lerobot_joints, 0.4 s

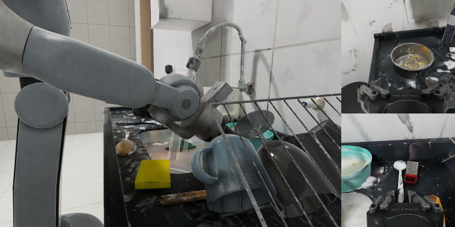R joints -81 36 24 90 61 -20 14, 503 -529 10, 75 -16 -64, -21 -98 0, 31. L joints 129 -72 -75 -135 -27 31 30, 296 356 159, 78 -18 -60, -23 -97 -2, 102. Camera 105 -843 245, 41 89 -20, 91 -42 0
{"right_j1.pos": -80.7, "right_j2.pos": 36.4, "right_j3.pos": 24.3, "right_j4.pos": 89.8, "right_j5.pos": 61.0, "right_j6.pos": -20.2, "right_j7.pos": 14.0, "right_grip.pos": 31, "left_j1.pos": 129.4, "left_j2.pos": -72.1, "left_j3.pos": -74.9, "left_j4.pos": -135.3, "left_j5.pos": -27.3, "left_j6.pos": 30.8, "left_j7.pos": 30.0, "left_grip.pos": 100}

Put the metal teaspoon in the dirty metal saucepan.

{"right_j1.pos": -80.0, "right_j2.pos": 35.9, "right_j3.pos": 22.9, "right_j4.pos": 89.3, "right_j5.pos": 61.8, "right_j6.pos": -18.8, "right_j7.pos": 14.1, "right_grip.pos": 32, "left_j1.pos": 129.4, "left_j2.pos": -72.1, "left_j3.pos": -74.9, "left_j4.pos": -135.3, "left_j5.pos": -27.3, "left_j6.pos": 30.8, "left_j7.pos": 30.0, "left_grip.pos": 100}
